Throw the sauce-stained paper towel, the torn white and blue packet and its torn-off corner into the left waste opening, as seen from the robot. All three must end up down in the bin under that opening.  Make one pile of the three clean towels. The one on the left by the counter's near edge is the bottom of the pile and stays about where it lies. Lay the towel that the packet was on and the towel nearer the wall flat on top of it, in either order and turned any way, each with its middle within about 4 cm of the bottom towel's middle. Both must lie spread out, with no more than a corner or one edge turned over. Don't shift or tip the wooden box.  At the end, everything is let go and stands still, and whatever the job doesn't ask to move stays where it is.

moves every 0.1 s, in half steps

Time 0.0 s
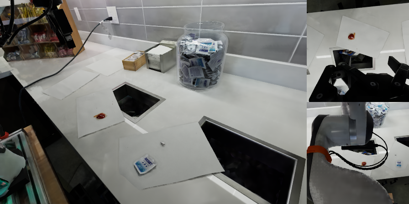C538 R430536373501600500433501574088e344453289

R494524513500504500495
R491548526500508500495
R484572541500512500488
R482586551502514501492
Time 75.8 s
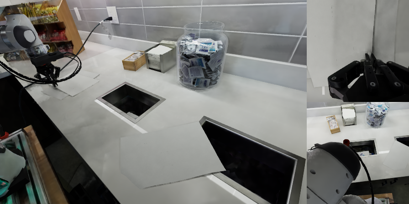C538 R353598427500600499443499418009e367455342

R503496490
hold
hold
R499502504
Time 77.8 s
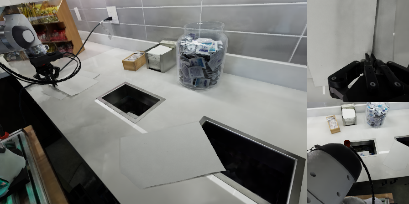C538 R353598427500600500443500418009e367455341

R502496499500500500529
R502492499500500500527
R502488499500500500518
R520472487500508500509
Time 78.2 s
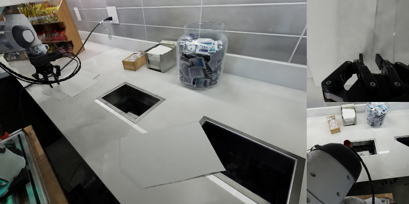C538 R353598427500600500443500418036e367455341

R540456474500518500500
R564446457501526498500
R579442439499532498500
R587442426497534497500
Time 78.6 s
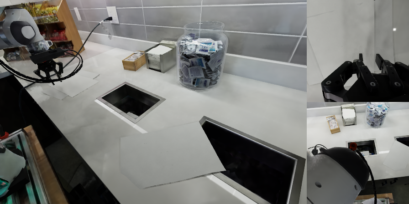C538 R359594427499600501435500424037e367453336

R587450418497536497500
R587458416497536497500
R581466418497536497500
R581474418497536497500
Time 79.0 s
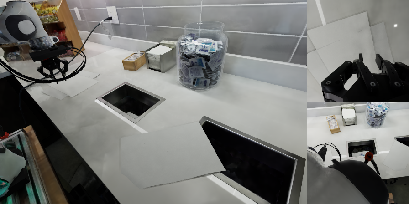C538 R373588418500600501421500439037e365450325

R581480418496538499500
R575484423498536499500
R575488423498538499500
R575490423498540499500
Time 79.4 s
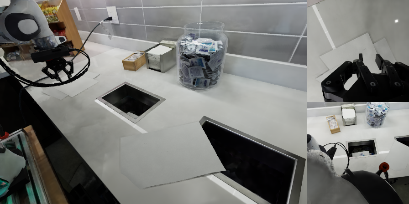C538 R385587411500600501411501454037e364449320

R570490426498538499500
R572492426498538499500
R574492427498538499500
R569492430500536500500
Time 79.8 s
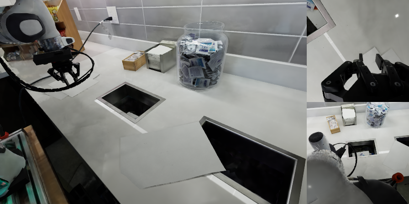C538 R397587403500600500404500472037e364449316

R572492428500538500500
R573492429500538500500
R569492432500536500500
R570494432500538500500
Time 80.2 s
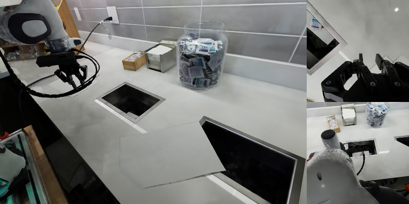C538 R409587395500600501400500490037e365448314

R570494432498538499500
R567494436498536499500
R570494434498536499500
R573494431498536499500
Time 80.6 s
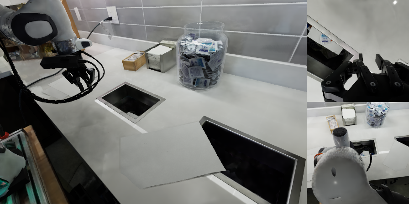C538 R420587388499600501400499509037e366448313

R570496434498534499500
R572496433496536499500
R574496435497536497500
R572496441496534499500
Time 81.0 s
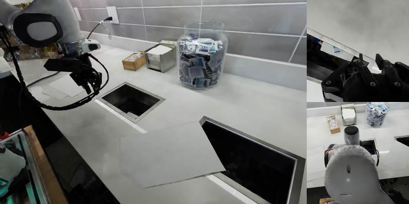C538 R431587380500600501404499528037e367448312

R576498442496534499500
R580498443496536499500
R577502446496534499500
R579504445496536501500
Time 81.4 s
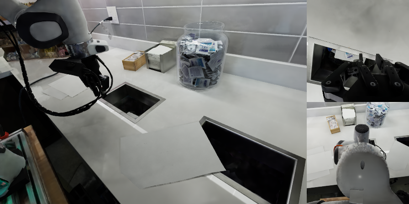C538 R440586373500600502410500543037e369448312

R582506444496536501500
R579506447496534501500
R581506446496534501500
R584506444495536503500
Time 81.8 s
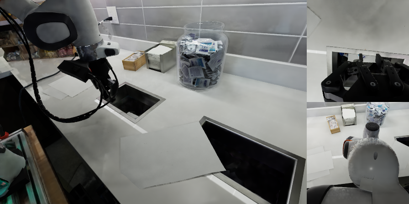C538 R453586365501600502420499561037e374449314

R579504447495534503500
R581506446495534503500
R579508445495536503500
R574508448495534505500
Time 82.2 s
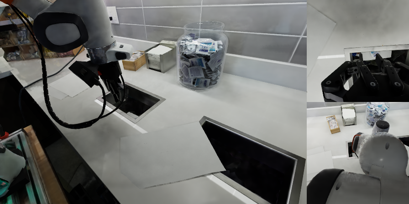C538 R465586358502600502433500574037e380450315

R575510446495536505500
R577512445495536505500
R573514447495536505500
R574516448496536507500
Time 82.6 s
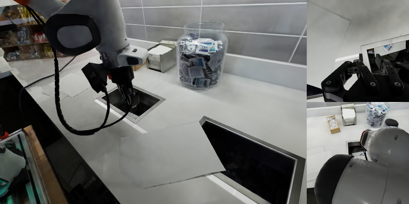C538 R477587351503600501447501585037e386452317

R574520448496536507500
R573520452498536508500
R569522455498534508500
R561522461500532508500
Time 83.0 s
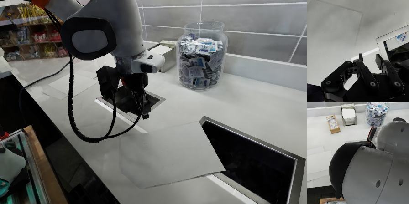C538 R488589343503600500463501593037e394454319

R553520467500528508500
R543518472500524506500
R534516476500518506500
R519510484500514506500
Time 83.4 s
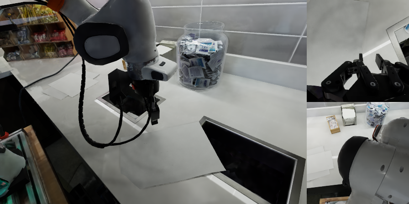C538 R495592339503600500473501596037e400457321

R514508487500512506500
R511506489500510506500
R511506489500510506500
R512508487500510506500
